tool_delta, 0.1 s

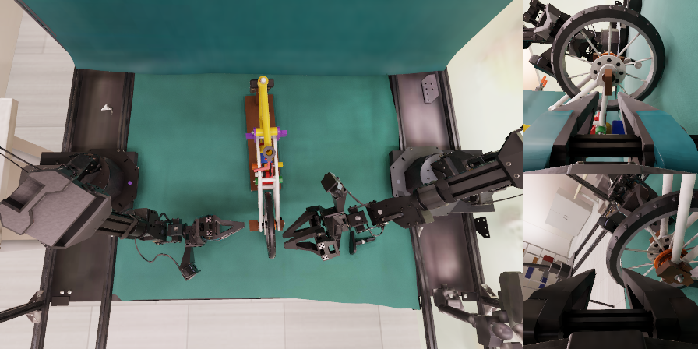R 72 635 -10, -94 20 -27, 1 83 56, 29. L -44 708 23, 100 2 7, -1 100 -4, 20. Camera 793, 2 97 22, 100 -2 0

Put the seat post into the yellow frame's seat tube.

R486494494494491515500 L501499492500500500501
